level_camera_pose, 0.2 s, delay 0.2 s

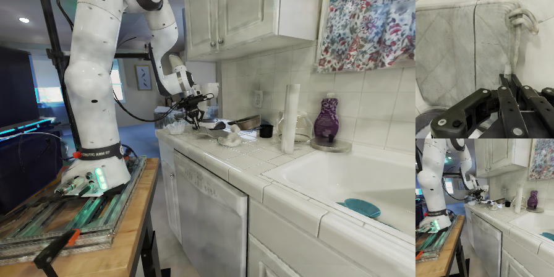R -70 232 1059, 24 97 5, -96 25 -13, 9. Camera 289, -1 28 96, 100 5 0
R483558515524597505404525487009

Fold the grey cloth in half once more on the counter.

R482541513527596503405527485000
